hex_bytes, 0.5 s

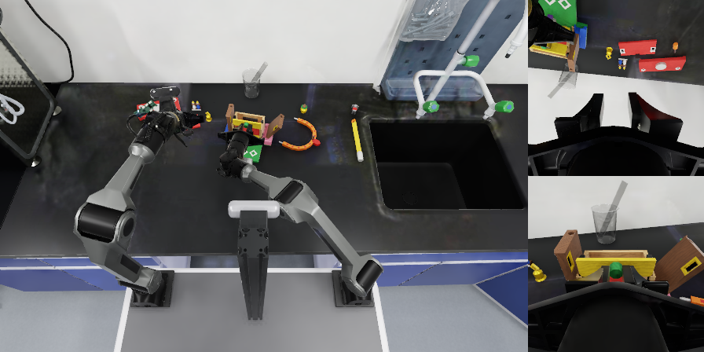R -51 938 743, 17 33 93, 98 1 -18, 16. L -236 770 637, 1 74 68, -99 8 -8, 29. Camera 1038, 2 87 50, 100 -2 0

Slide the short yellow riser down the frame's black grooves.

80C8057F9800800800FFF800800800800800800A6C
